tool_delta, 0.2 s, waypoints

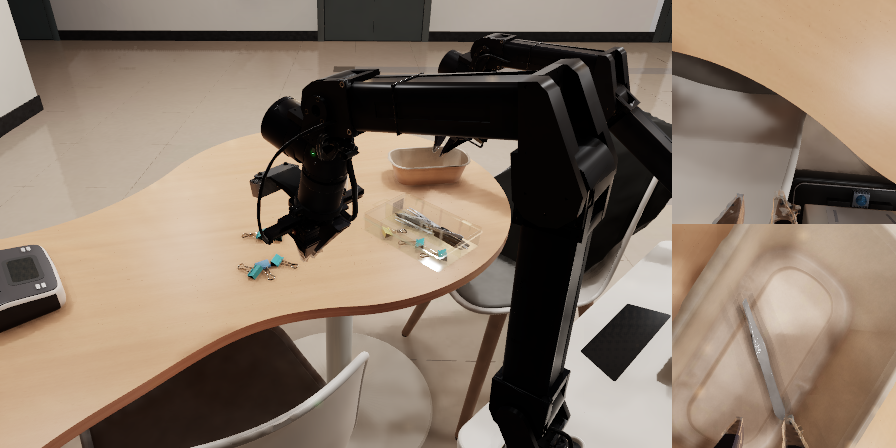R 244 495 1108, -38 92 -1, -59 -24 77, 19. L -38 424 596, -18 97 18, 72 0 69, 14. Camera 565, 0 53 85, 100 0 0

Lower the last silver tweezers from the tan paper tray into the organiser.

R505498537503505501501 L500500500500500500501
